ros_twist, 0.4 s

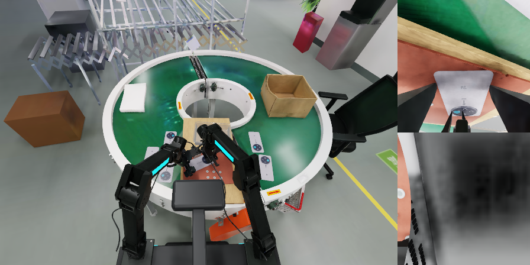R 411 -49 76, 1 0 -100, 92 40 0, 20. L 380 46 71, 21 -42 -88, 90 44 0, 74. Camera -104 27 922, 64 -2 -76, -1 -100 2

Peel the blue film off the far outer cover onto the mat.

right_twist: {linear: {x: 0.000, y: 0.000, z: -0.003}, angular: {x: 0.00, y: 0.01, z: -0.02}}
right_gripper: {position: 0.017}
left_twist: {linear: {x: 0.000, y: 0.000, z: 0.000}, angular: {x: 0.00, y: 0.00, z: 0.00}}
left_gripper: {position: 0.058}
